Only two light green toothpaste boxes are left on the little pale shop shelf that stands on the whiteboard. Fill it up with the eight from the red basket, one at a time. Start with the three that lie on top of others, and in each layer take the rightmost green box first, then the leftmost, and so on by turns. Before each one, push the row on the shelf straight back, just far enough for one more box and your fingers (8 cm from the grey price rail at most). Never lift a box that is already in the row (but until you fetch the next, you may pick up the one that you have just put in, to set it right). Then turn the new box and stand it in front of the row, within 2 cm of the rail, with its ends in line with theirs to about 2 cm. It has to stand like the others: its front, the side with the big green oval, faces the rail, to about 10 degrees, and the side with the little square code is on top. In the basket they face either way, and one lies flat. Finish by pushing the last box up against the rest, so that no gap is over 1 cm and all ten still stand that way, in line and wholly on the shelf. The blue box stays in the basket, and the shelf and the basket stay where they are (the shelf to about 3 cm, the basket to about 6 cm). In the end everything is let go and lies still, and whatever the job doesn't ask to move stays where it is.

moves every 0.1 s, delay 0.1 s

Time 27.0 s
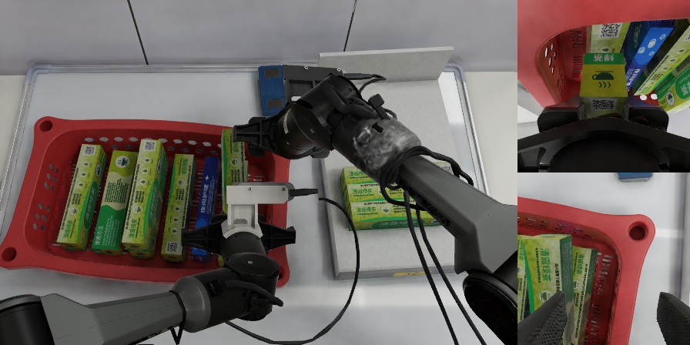C564 R502673343482593531598517506065 L488692322487574566401487495026

R484505492500500496500 L501488504504498501490
R483505492500500496500 L498487503504498501490
R487505492500500496500 L498488503504499501490
R491506492499500496500 L499489502503499501490
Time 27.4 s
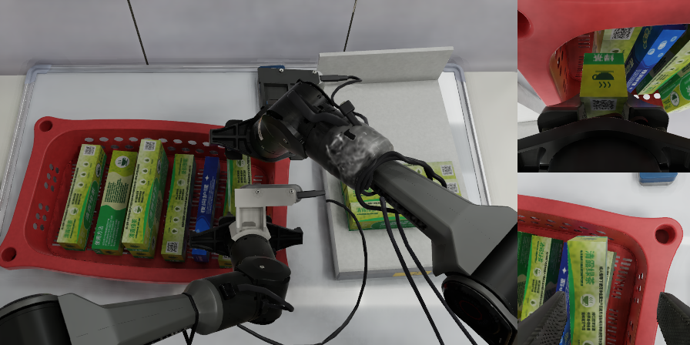C564 R495673343482592534598517507065 L490692323486573567401487494026

R494507493499500496500 L500490502
R495508493499500496500 L500492502
R496508493499500496500 L500495501
R496507493499501496500 L500497500
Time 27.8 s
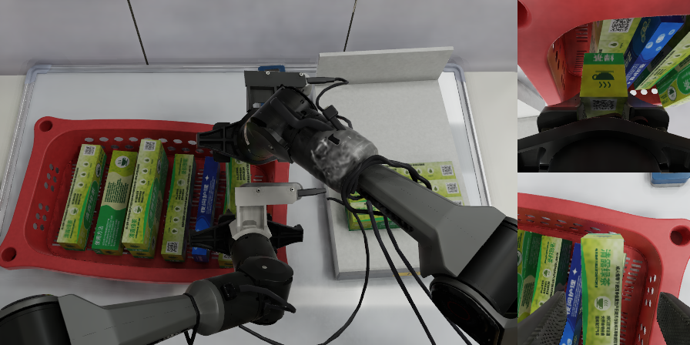C564 R491674342482592535598516508065 L489691323485572568401486492027

R495506494499501496500 L500497500
R496506494499501497500 L500498500
R500506494499500496500
R503506494498500496500
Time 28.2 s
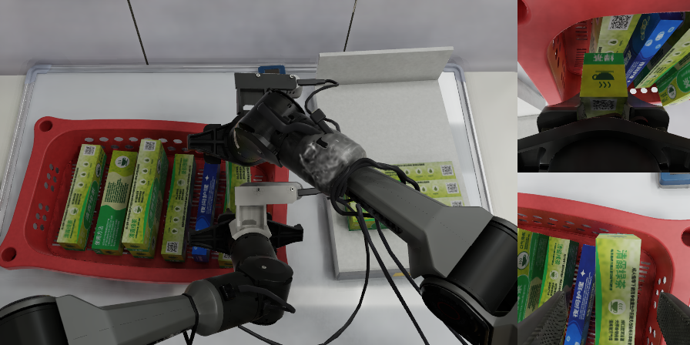C564 R488674342482591536598516508065 L489690323485571568401486492027

R504506494498501496500
R505505494498501496500
R505506494498501496500
R506506494498500496500
